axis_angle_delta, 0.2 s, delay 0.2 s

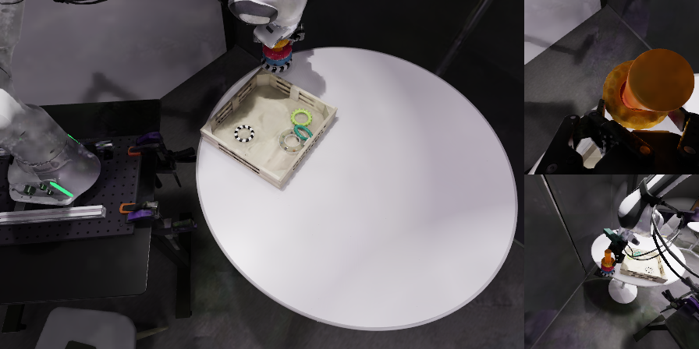R 581 387 103, -2 48 -88, 100 0 -2, 86. Camera 469 -437 826, 4 45 -89, 100 -8 0

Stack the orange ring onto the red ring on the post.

position: 0.5 0.3 -1.8; rotation: 0.87 -0.46 -0.18 2.6; gripper: 6.6
